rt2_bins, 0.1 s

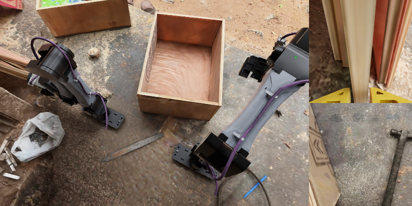R 281 -280 313, 47 -2 -88, -1 -100 2, 93. L 2 551 64, 11 94 -32, 95 -1 31, 12. Camera -166 -124 866, 35 18 -92, 46 -89 0

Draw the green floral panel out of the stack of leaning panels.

0 128 128 128 128 128 128 0 129 129 128 128 128 128 255
